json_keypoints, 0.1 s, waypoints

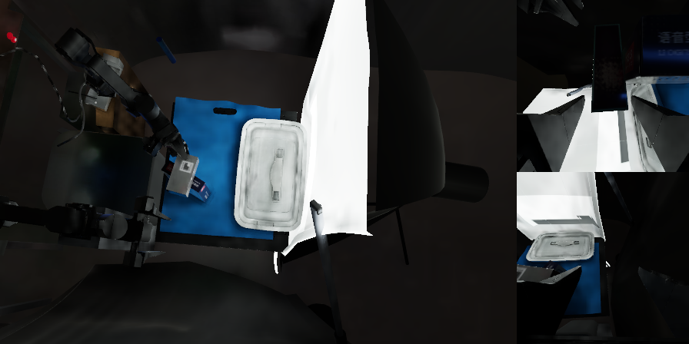R 346 -259 278, 77 -3 -64, -3 -100 0, 86. L 362 -23 194, 69 -72 3, 1 -3 -100, 68. Camera 609 -286 1408, -2 20 -98, 99 11 0
{"right": {"points": [254.1, -256.0, 354.8, 347.8, -206.3, 277.6, 344.4, -312.3, 278.1]}, "left": {"points": [278.5, 63.9, 190.6, 362.1, -23.8, 149.8, 361.1, -21.3, 238.1]}}

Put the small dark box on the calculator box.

{"right": {"points": [253.9, -256.0, 355.2, 347.8, -206.6, 278.1, 344.3, -312.5, 278.7]}, "left": {"points": [274.3, 70.0, 192.1, 357.7, -17.6, 150.3, 356.8, -15.8, 239.0]}}
